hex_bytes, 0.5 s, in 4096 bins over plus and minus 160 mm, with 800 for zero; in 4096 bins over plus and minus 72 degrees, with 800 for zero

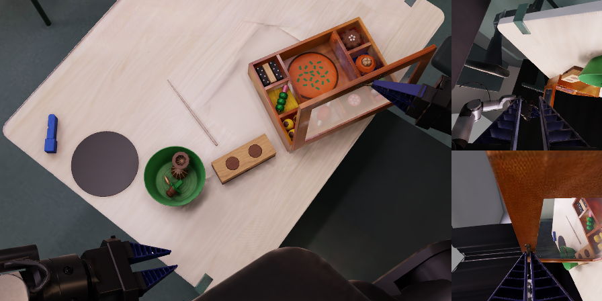R 256 872 357, -89 5 46, 2 100 -7, 7. L -99 977 73, 81 54 21, -42 29 86, 28. Camera 1105, 0 96 27, 100 0 0

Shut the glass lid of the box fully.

95C80F9B76D07938FAFC3800800800800800800B9D
